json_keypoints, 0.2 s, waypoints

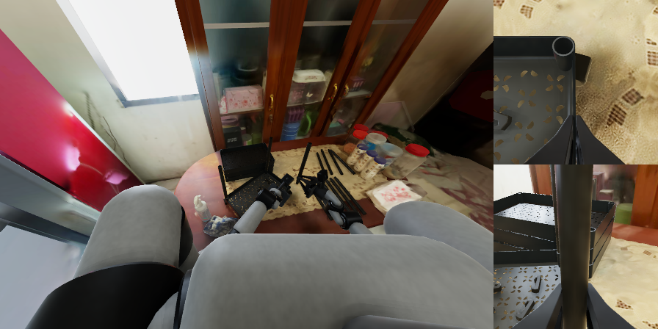R 497 -198 156, 79 61 -8, 61 -79 -1, 15. L 456 -123 68, 46 -53 -71, -75 -66 0, 2. Base. Camera 65 60 691, 70 1 -72, 1 -100 0
{"right": {"points": [401.9, -271.4, 165.3, 485.8, -184.3, 155.9, 507.3, -212.1, 155.6]}, "left": {"points": [400.8, -59.5, 153.0, 448.0, -130.2, 67.7, 464.4, -115.9, 67.6]}, "base": [0.0, 0.0, 0.000]}

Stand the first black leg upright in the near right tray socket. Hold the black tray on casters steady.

{"right": {"points": [405.7, -261.7, 154.7, 492.9, -178.7, 151.5, 505.4, -194.3, 151.3]}, "left": {"points": [401.0, -59.2, 153.0, 448.8, -129.4, 67.7, 463.9, -116.3, 67.7]}}
